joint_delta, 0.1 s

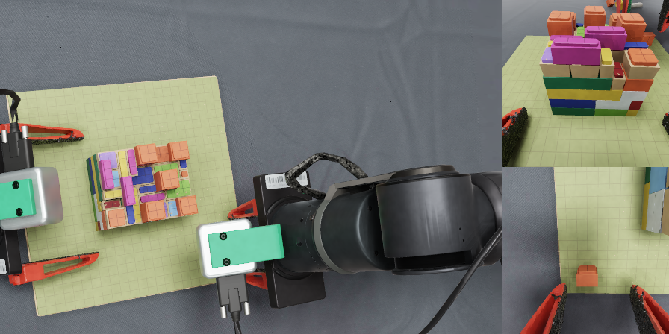R joints 14 149 -55 -28 -82 0, 310 -94 33, -1 18 -98, 100 10 0, 48. L joints 4 139 -81 -53 17 100, 356 57 9, 10 -93 -34, -99 -11 0, 98. Camera 303 190 704, 10 -39 -91, -5 -92 39

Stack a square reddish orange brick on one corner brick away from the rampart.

R497565492493408537501 L506500497512496493500
